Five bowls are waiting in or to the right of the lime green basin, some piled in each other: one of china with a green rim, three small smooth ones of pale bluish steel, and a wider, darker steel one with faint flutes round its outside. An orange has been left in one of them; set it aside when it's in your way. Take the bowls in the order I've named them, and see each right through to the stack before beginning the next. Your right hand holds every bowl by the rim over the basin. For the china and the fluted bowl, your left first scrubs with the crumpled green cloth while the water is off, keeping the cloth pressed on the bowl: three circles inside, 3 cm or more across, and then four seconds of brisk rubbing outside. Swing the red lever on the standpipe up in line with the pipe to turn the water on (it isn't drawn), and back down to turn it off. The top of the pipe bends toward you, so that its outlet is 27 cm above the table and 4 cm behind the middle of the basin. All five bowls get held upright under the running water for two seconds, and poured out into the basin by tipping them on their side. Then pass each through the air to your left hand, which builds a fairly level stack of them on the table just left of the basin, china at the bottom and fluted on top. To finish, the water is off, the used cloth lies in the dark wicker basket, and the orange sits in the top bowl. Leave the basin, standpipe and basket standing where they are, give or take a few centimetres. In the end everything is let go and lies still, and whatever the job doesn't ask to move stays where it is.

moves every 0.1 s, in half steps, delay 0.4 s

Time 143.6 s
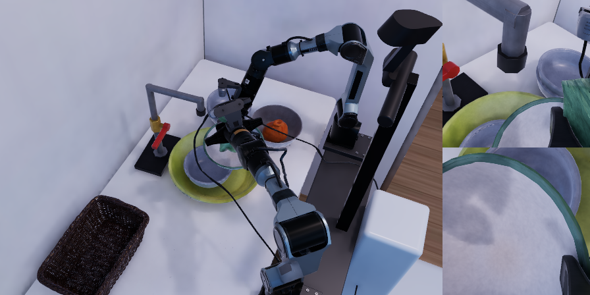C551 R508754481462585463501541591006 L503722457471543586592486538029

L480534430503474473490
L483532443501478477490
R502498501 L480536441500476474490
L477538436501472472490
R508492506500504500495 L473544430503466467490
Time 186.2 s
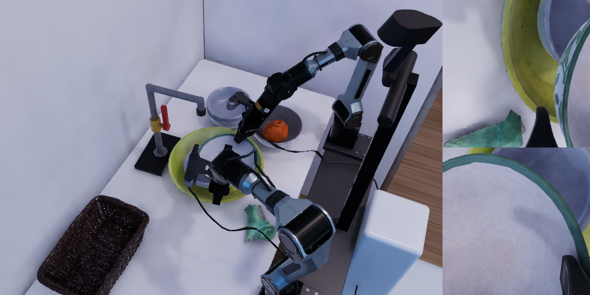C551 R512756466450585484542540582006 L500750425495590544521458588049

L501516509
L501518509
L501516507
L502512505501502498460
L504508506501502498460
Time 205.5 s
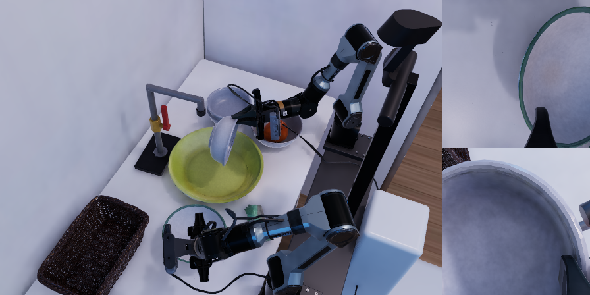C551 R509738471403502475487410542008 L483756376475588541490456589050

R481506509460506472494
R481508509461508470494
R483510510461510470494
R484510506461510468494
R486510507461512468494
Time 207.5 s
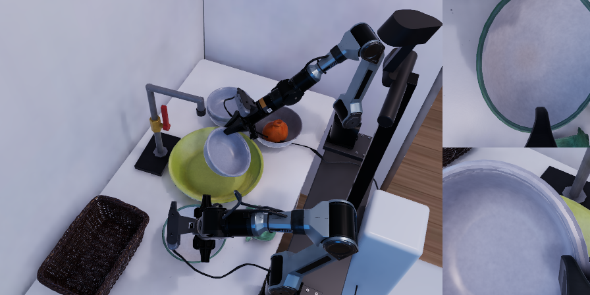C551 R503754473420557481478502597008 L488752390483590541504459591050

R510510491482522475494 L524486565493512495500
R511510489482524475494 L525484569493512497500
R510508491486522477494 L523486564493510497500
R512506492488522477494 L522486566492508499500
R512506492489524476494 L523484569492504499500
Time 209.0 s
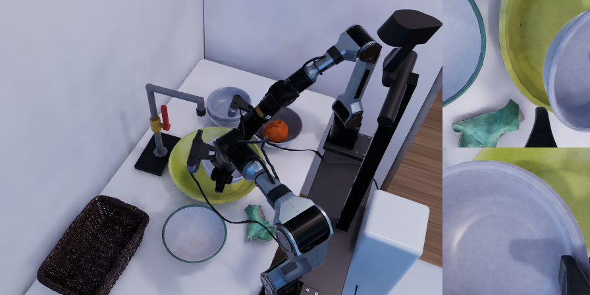C551 R509758467441580489523530593008 L501739426492593536522466591050

R509498499500514489494 L501502513
R508498501502514490494 L499506508
R508498501502514490494 L498508504
R506496502501510492494 L497508501
R502496505502506494494 L497506501
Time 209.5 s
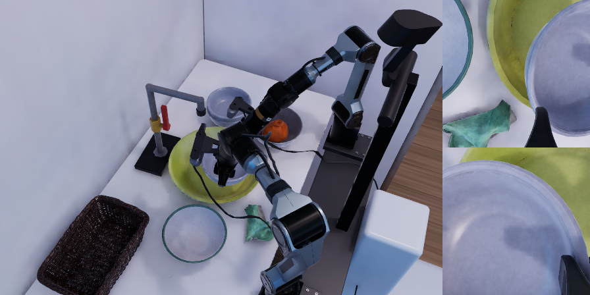C551 R511759465446584491535532588008 L503738430491593536523467591050

R502496505 L497506501
R502498505 L497506501
R502498505 L497504501
R502498505
R502498505
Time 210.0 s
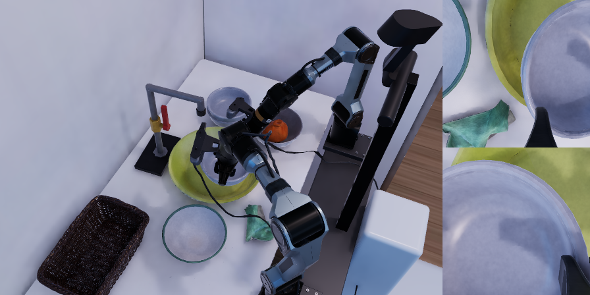C551 R512759464449586494541531586008 L503738431491593536523467592050

hold
hold
hold
hold
hold
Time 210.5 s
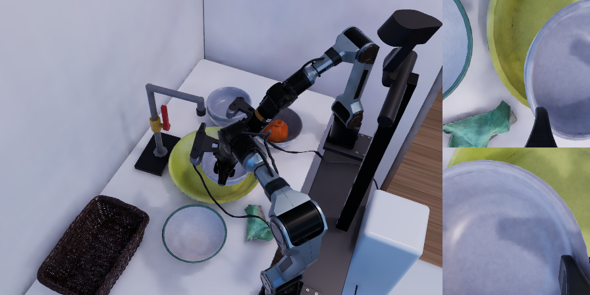C551 R512759464450586495542529586008 L503739431491593535523468592050

L498514499
L494528498
L492556494
L488572493503498499500
L487568494
L491558501
L494548504
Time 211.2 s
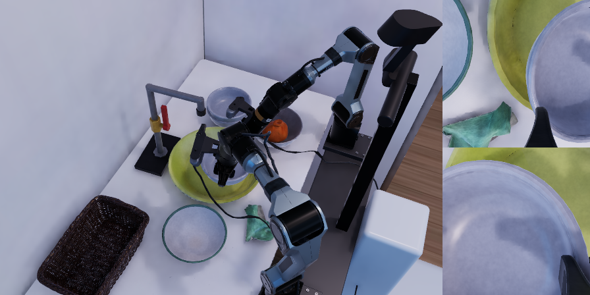C551 R512758464450587495542529586008 L503742430491593535523468592050

L496542505
L496536505
L497530503
L497524501
L499522502
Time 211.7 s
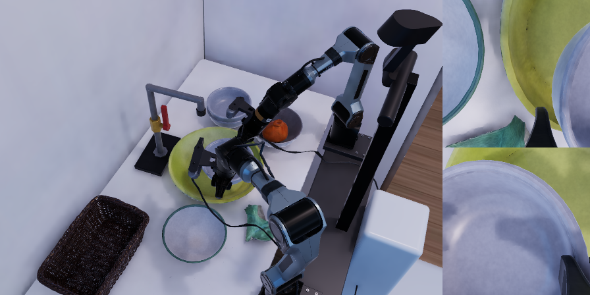C551 R512758464450587495542529586008 L501754430491593535523468592050

L498520504
L498522506
L500520504
L501514503501500498460
L502510501501500498460
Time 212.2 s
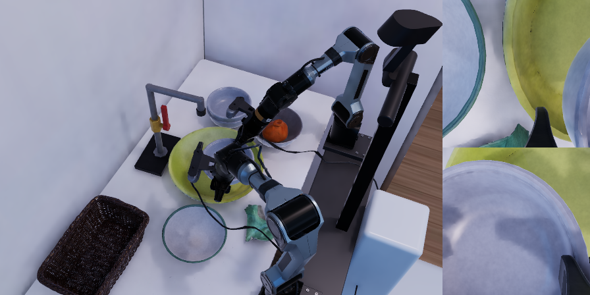C551 R512758464450587495542529586008 L500758430490593535523468592050

L501506498501498498464
L501506498501498498484
L503506497501500498494
L502506496501500498494
L502506496501500498495
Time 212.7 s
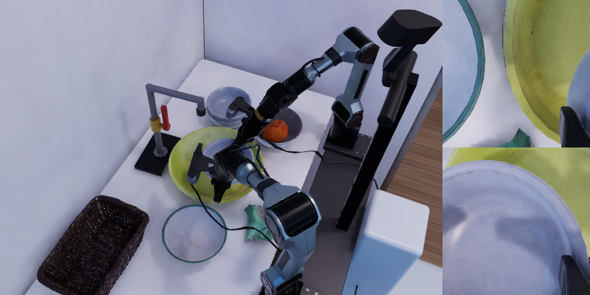C551 R512759464450587495542529586008 L500760431491593535523468592011

L502504496
L502504496
L502502496
L502502496
L502502496
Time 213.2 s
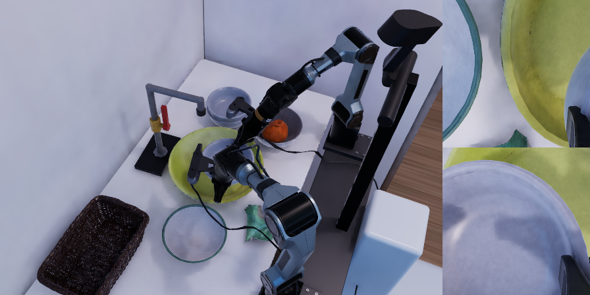C551 R512759465450587495543529586008 L500760431491593536522466591006

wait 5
R498498499499500502536
R498498499499500502536
R500500500500500500526
R505506504502500496506 L492488514505498504495
R507508505 L491486516505496504495
R507508505 L490486513506496502495
R506508502 L493488512506498502495
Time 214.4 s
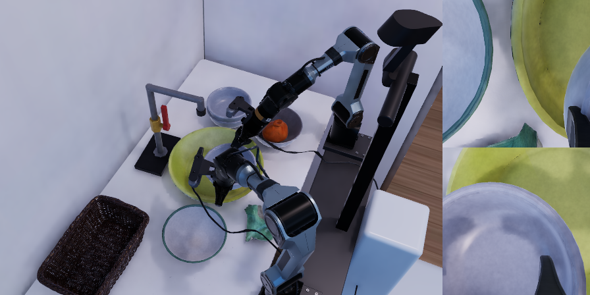C551 R511757464448585494542531585039 L501763429493594533523469592006

R506508502 L496494509
R506508502 L499496506
R507496505
R506484507
R508464523501502498500 L499498493
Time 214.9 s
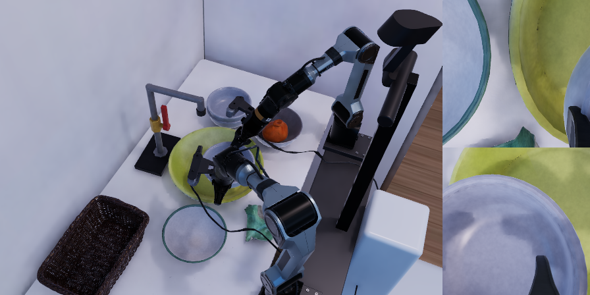C551 R512757464449586494541531586042 L500761430491593535522468592006

R507442535499504502500 L495498487
R506448561499510502500 L483494462502496501495
R506464577498512499500 L477492438502492501495
R504482571499512497500 L479492437500494500495
R504496571499512497500 L481494429500492500495
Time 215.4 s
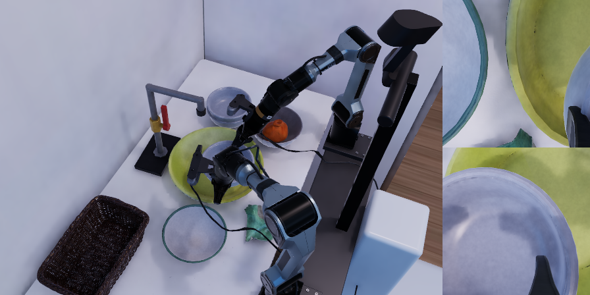C551 R513755466450587495542529586042 L499761430491593535522467592006

R504504578498514499500 L482496420500492500495
R504510587498516499500 L481496411500490500495
R504510561498512499500 L488498436498494499495
R503508560497512501500 L490502437498492499495
R501508570497514503500 L489504430498490499495
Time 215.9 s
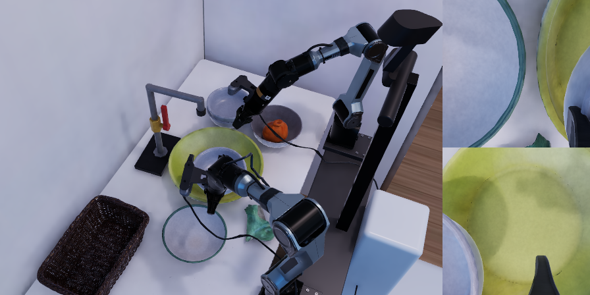C551 R514749480451587498549530582042 L494759420488592536518466592006

R501508585498518504500 L485504413498486499495
R498506560498512504500 L493504436499490497495
R498506560498512504500 L494506437499488497495
R499508569498514504500 L494510432500486496495
R501512585498518504500 L490512417500482496495
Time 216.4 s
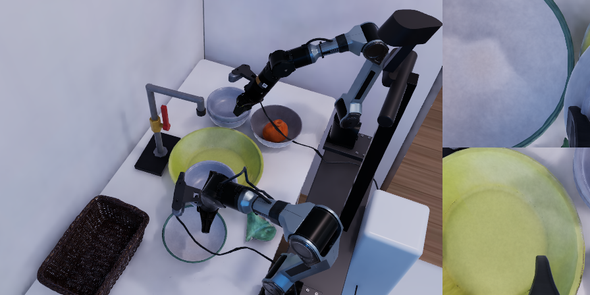C551 R515751495453588502558529576042 L488758406483592535511466593006

R500510561499512502500 L497510440500488496495
R499514563499512502500 L501508452500490496495
R498516571499514502500 L504510456501490494495
R498516586498518504500 L502510451502488494495
R497512564499514502500 L507510464502492494495
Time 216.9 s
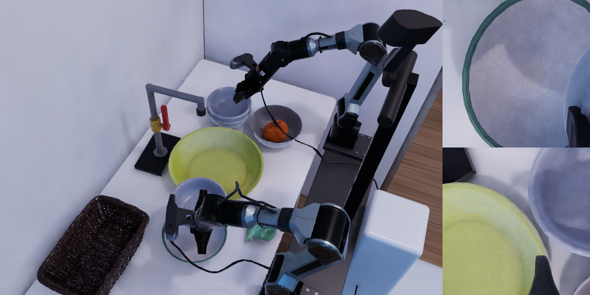C551 R515752509452587506565531569042 L483759391478592533499466594006

R495508557500512504500 L511508481502498494495
R493506556502510505500 L512506492
R493504558502510505500 L515504496
R491502551502508505500 L514506497501500494495
R491502542502508505500 L514506497501500494495
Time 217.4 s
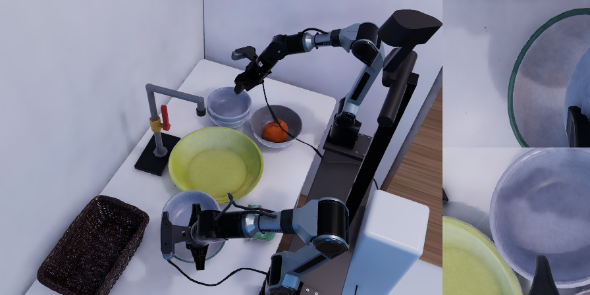C551 R517755522453588509572531563042 L480760382476592531491466594006

R492500534502506505500 L513506499
R492500529500506504500 L513506499
R493500527500506504500 L513506499
R493500527500506504500 L513506499
R493500527502504505500 L515506500
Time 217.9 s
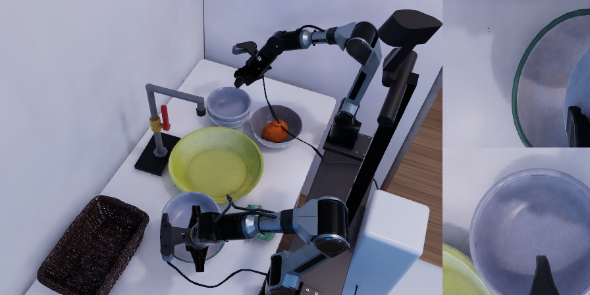C551 R517756531453588512575532559042 L480760381476592531491466594006

R493500527502504505500 L513504501
R492498523503504503500 L508504501
R493498517 L504500500
R493498512
R493498510
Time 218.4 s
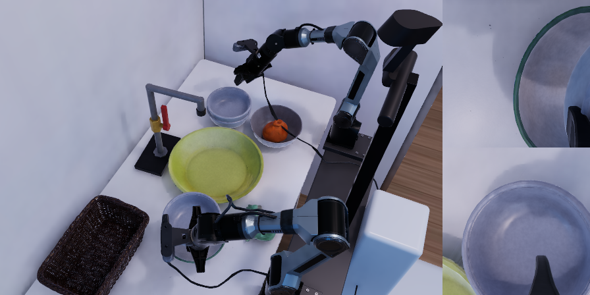C551 R517757535453587513575533557042 L482761381478592531491466594006

R493498510
R493498510
R496498509
R497500507
R498500504
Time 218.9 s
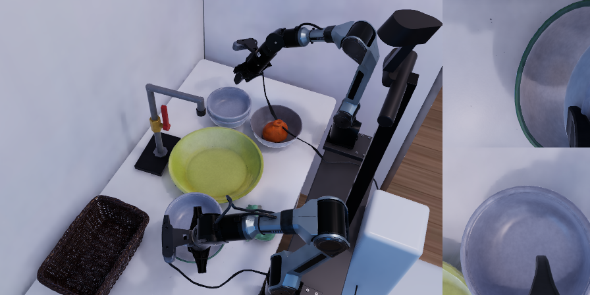C551 R517757536452587513576533557042 L482761381479593531491466594006

hold
hold
hold
L499512502
L499526502
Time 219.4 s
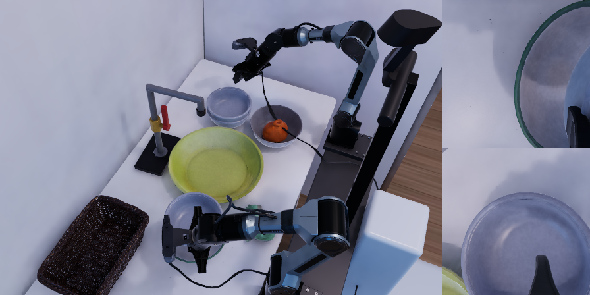C551 R516757537452586514576533556042 L482761381479592531491466594006

R504504502 L497552501
R506508502 L495572502
R523528508 L493576501
R539548510 L494572499
R543568507 L492552499
R534572502 L492538499
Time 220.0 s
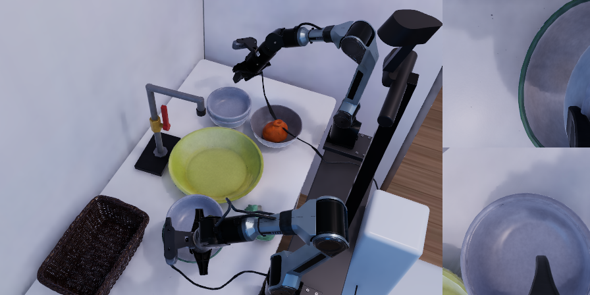C551 R516757537452586515576533556042 L483766381479592532491466593006

R512574492 L492522499
R496578485 L494514498
R490568483 L496508498
R491556481 L499508497
R496536483 L499508497500498500514
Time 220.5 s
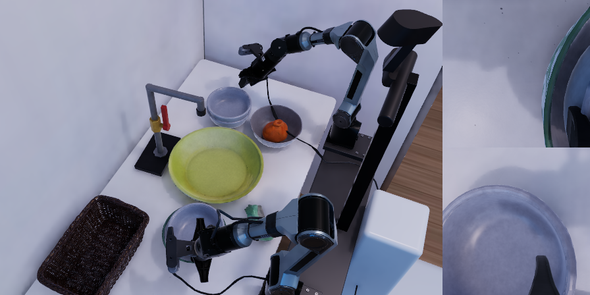C551 R522766540451586515576533556042 L483777382479592532491465593006

R499524487 L499508497500498500512
R503514488498498499460 L499502497500498500508
R504512486499498497460 L502496496
R506510487497498497473 L503478493
R506510487497498497493 L503458488
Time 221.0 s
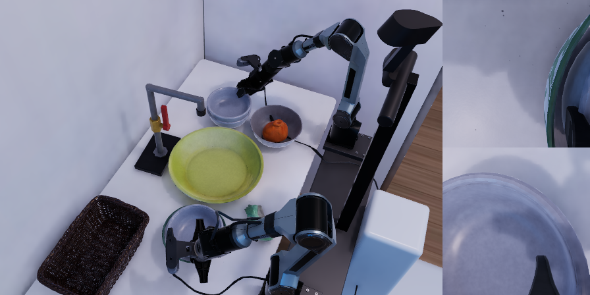C551 R520777539451586516576534555042 L482777382477592532491465593013

R507508490496498498494 L502432490498502499533
R507508490496498498494 L503418493498504499533
R507508490 L504424495498502499520
R505502489 L508428497
R506496492 L509428499
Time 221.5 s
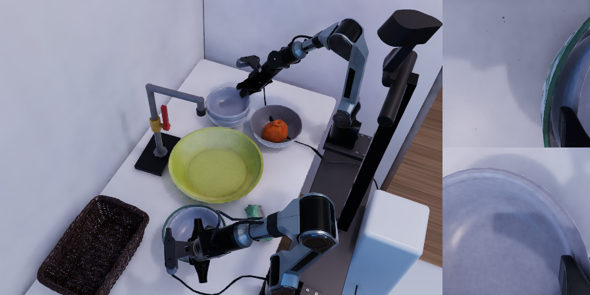C551 R519777539451586516576533556008 L481774381476591533490464593023

R505480493 L507446499
R504466491 L507466499
R501450494 L507486499
R496440500 L505492498
R489436504502500505494 L505494498
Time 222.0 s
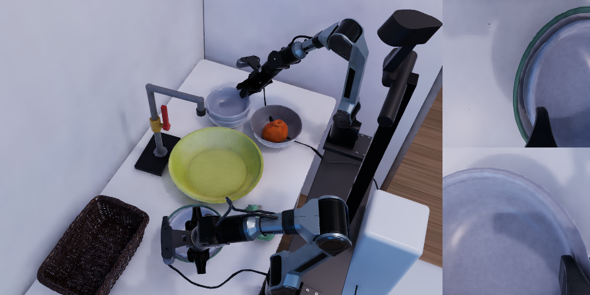C551 R520777538451586515576534555008 L481759381477591533489464593050

R489440506504500506494 L505496498
R488448508503500508494 L505496498
R488452508503502508494 L503496497
R488454508503502508494 L503496499
R488454508504502506494
